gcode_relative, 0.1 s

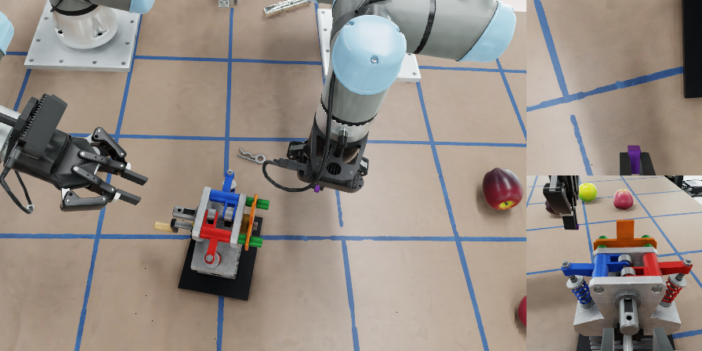R 561 -136 218, 16 86 -49, 98 -18 0, 29. L 516 161 171, 0 -1 -100, -24 -97 1, 8. Camera 866 18 799, -50 6 -87, 2 100 6

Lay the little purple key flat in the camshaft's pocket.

T1 G91 G1 X0.0 Y0.0 Z0.0 A0.0 B0.0 C0.0 S29.1
T2 G91 G1 X5.9 Y-21.1 Z6.0 A0.0 B0.0 C7.9 S0.0
